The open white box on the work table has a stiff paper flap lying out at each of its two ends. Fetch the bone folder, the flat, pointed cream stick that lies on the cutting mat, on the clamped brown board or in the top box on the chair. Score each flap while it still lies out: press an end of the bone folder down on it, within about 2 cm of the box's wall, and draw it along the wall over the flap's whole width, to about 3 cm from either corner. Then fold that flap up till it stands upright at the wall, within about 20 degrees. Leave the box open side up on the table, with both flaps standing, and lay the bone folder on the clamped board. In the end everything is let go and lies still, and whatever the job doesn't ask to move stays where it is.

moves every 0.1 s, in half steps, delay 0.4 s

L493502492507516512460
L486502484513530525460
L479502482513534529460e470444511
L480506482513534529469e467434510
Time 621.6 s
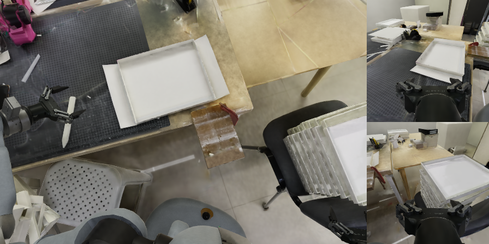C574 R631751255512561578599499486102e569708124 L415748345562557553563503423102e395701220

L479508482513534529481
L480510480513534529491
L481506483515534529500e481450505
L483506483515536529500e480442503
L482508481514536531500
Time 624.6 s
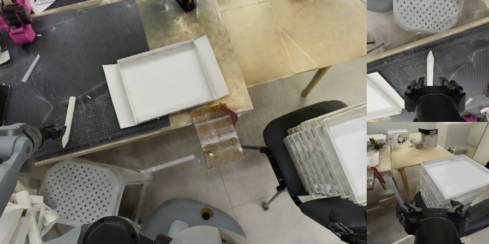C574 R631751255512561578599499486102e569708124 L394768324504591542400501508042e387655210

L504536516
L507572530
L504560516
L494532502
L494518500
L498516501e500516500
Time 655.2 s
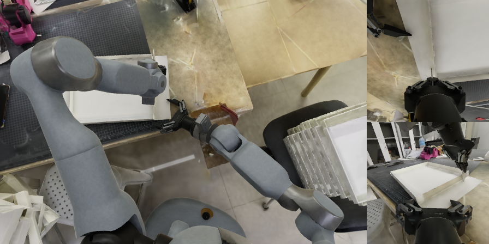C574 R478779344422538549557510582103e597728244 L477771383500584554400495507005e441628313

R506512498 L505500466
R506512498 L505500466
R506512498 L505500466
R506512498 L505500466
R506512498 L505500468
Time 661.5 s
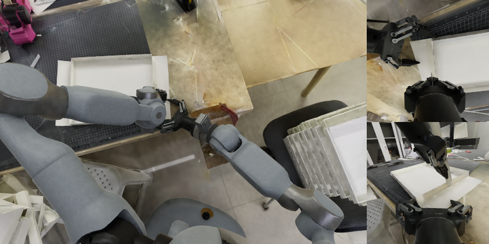C574 R478779344422538549557510582103e597728244 L479768362501585552400496509004e419637304

R506512498 L486510567
R506512498 L488504526
R506512498 L496510499
R506512498 L496510501
R506512498 L499506503
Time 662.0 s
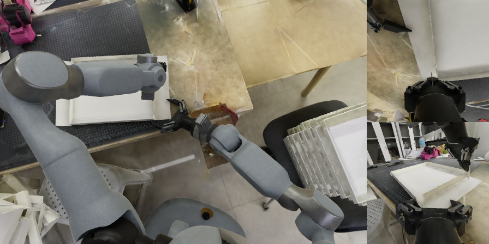C574 R478779344422538549557510582103e597728244 L477770388501585553400496508004e426639310

R506512498 L499504504
R506512498 L501504504
R506512498 L501504504
R506512498 L501504502
R506512498
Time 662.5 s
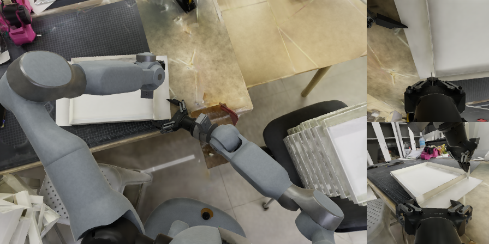C574 R478779344422538549557510582103e597728244 L476772389500585553400496508004e427640311

R506512498
R506512498
R506512498
R506512498
R506512498
R506512498
R506512498
R506512498
R506512498
R506512498 L501504496
R506512498 L500504489
R506512498 L502504476
R506512498 L502504465
R506512498 L501504461
R506512498 L500504464
R506512498 L500502464
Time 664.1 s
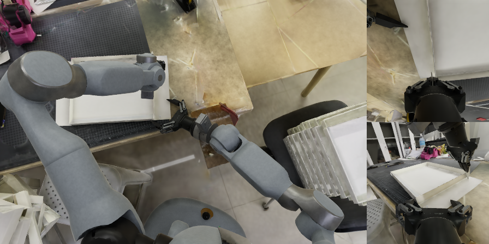C574 R478779344422538549557510582103e597728244 L476772389501584554400496508004e427640311

R506512498 L499502462
R506512498 L499504462
R506512498 L500504464
R506512498 L501504461
R506512498 L501504461
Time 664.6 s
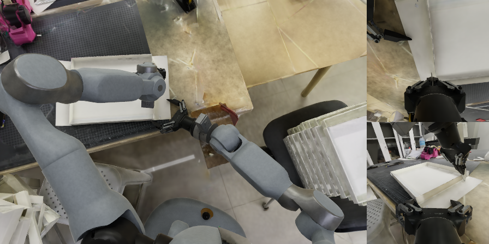C574 R478779344422538549557510582103e597728244 L477772381501584554400496508004e425640309

R506512498 L499504462
R506512498 L498502460
R506512498 L498504460
R506512498 L499504462
R506512498 L499504462
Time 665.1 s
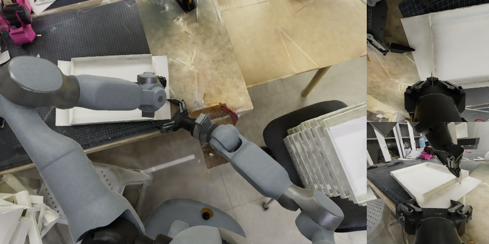C574 R478779344422538549557510582103e597728244 L478772373501584554400496508004e423639308

R506512498 L499504462
R506512498 L498504460
R506512498 L498504460
R506512498 L498504460
R506512498 L500504460
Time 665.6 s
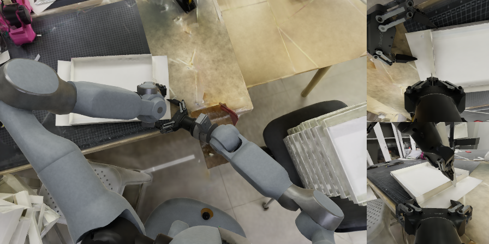C574 R478779344422538549557510582103e597728244 L478772365501584554400496508004e421639307

R506512498 L500504460
R506512498 L498504460
R506512498 L499504462
R506512498 L499504462
R506512498 L498504460e487512494
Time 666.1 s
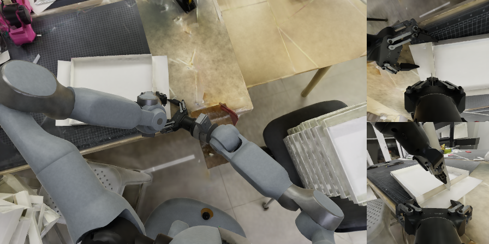C574 R478779344422538549557510582103e597728244 L478772357501584554400496508004e420640306

R506512498 L498504460e486514492
R506512498 L499504462
R506512498 L501504461
R506512498 L498504460
R506512498 L498504460
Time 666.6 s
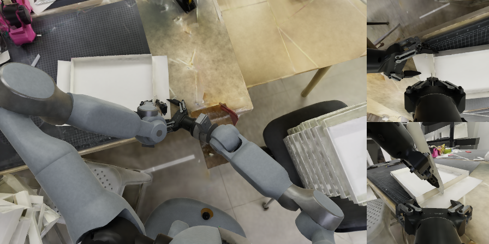C574 R478779344422538549557510582103e597728244 L479772350501584554400496508004e419641305

R506512498 L499504462e485520493
R506512498 L499504462e482524492
R506512498 L498504460
R506512498 L500504460
R506512498 L499504462
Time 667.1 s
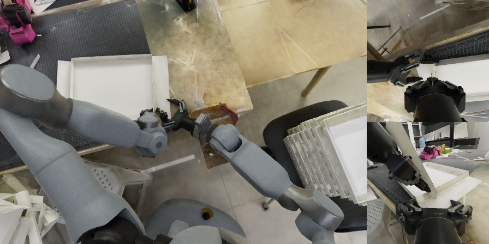C574 R478779344422538549557510582103e597728244 L479772342501584554400496508004e418642305

R506512498 L499504462e485526493
R506512498 L499506473e484524491
R506512498 L499506485
R506512498 L498504490
R506512498 L498504490
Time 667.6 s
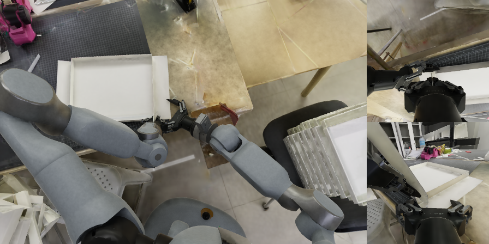C574 R478779344422538549557510582103e597728244 L480772334501584554400496508004e416645304

R506512498 L498504490
R506512498 L498504490
R506512498 L498504490
R506512498 L498504490
R506512498 L497504491
R506512498 L497504491
R506512498 L497504491
R506512498 L497504492
R506512498 L497504492
R506512498 L497504492
R506512498 L497478492
R506512498 L497452492
R506512498 L502428506
R506512498 L503422509
R505512496 L467438531506496498497
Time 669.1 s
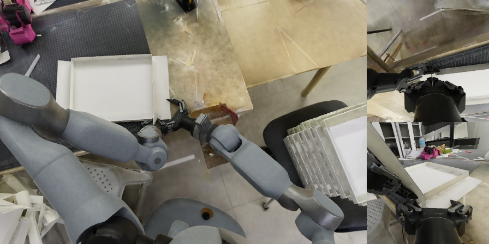C574 R478779344422538549557510582103e597728244 L479772332501585553400496508004e413648302

R506512498 L429456556505494496497e362674280
R506512498 L407476566505490496497e396732251
R505512496 L396480576507488495497e456680297
R505512496 L386484578508486497497e489584372
R506512498 L389488575508488497497
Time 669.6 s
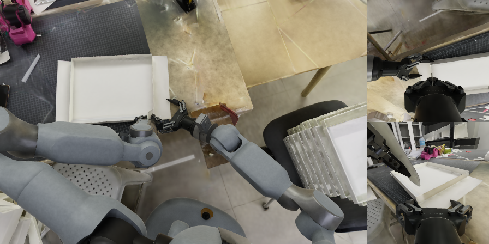C574 R478779344422538549557510582103e597728244 L475758333501585553401495509004e398650283

R506512498 L392492571506490498497
R506512498 L389496570504490499497e495488474
R505512496 L389496570504490501497e493472492
R505512496 L387496569504490501497
R506512498 L389498568504490501497
